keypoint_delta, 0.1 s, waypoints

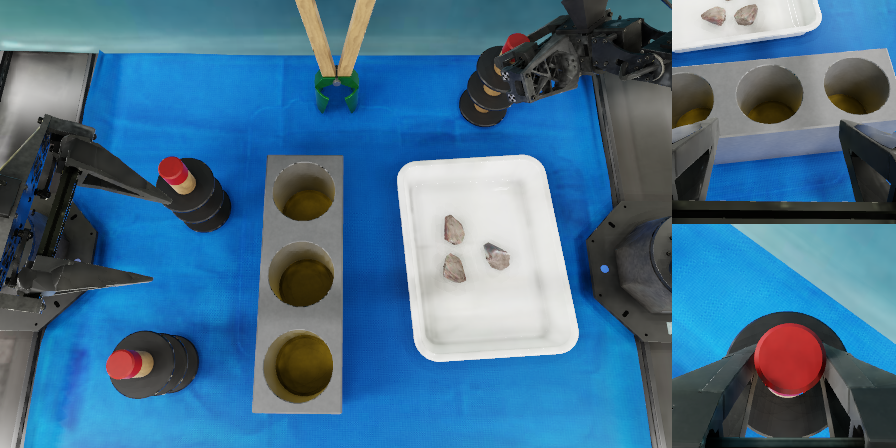R 239 543 409, -44 70 56, 79 1 62, 29. L -169 384 106, 85 52 -11, -13 1 -99, 67. Camera 676, -1 96 29, 100 1 0

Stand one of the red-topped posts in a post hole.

R499500499524500518478500483 L500499499500502498500502507
